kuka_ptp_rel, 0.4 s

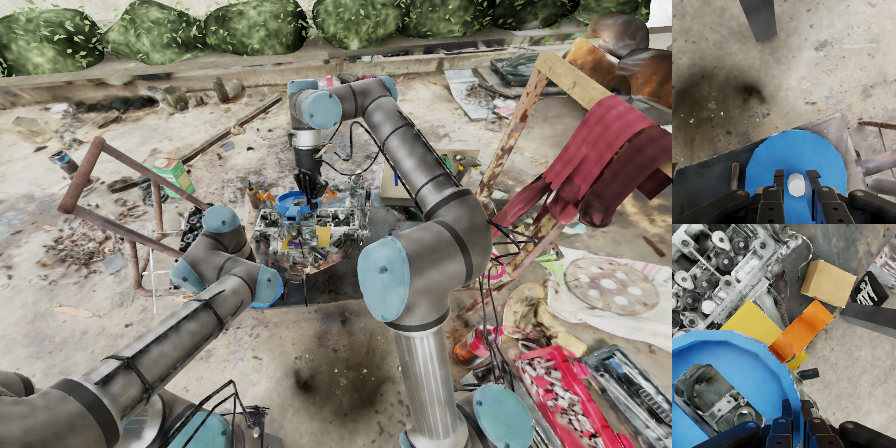R joints 109 -56 45 -58 -82 -110, 533 59 315, -39 2 -92, -73 -61 30, 9. L joints 65 -96 128 -122 -90 -5, 406 263 119, 0 0 -100, 34 94 0, 21. Camera -43 26 924, 63 -4 -77, -8 -100 -2

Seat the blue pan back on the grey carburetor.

R: PTP_REL {A1 0.04, A2 -0.46, A3 1.48, A4 -1.02, A5 0.01, A6 0.02}
R: GRIP(0.5)
L: GRIP(20.1)
